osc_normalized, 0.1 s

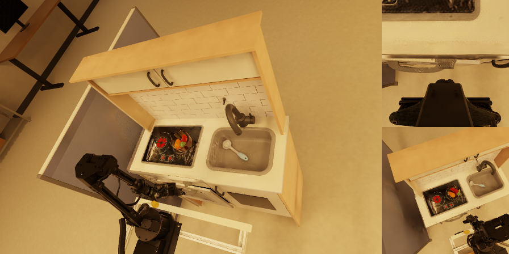R 144 9 -15, 35 3 -94, 4 -100 -2, 0. Camera 16 -499 744, 40 54 -74, 29 -84 -46

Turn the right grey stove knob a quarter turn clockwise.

[0.001, 0.001, -0.012, 0.002, 0.005, -0.004, 1.00]
